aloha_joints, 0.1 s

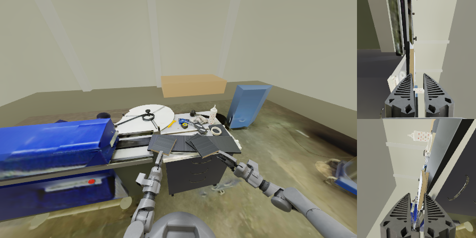R joints -53 -40 -9 -53 84 -42 65, 503 -252 83, 71 71 3, 10 -6 -99, 44. L joints 81 2 10 -92 -90 -6 -29, 503 152 66, 100 -8 0, 0 0 100, 36. Base. Camera 55 23 682, 82 2 -57, 3 -100 1
[1.407, 0.042, 0.181, -1.599, -1.565, -0.111, -0.510, 0.30, -0.923, -0.705, -0.155, -0.932, 1.465, -0.740, 1.127, 0.37, 0.000, 0.000, 0.000]

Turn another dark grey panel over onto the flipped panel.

[1.407, 0.042, 0.181, -1.599, -1.565, -0.111, -0.510, 0.31, -0.848, -0.687, -0.202, -0.810, 1.448, -0.803, 1.154, 0.37, 0.000, 0.000, 0.000]
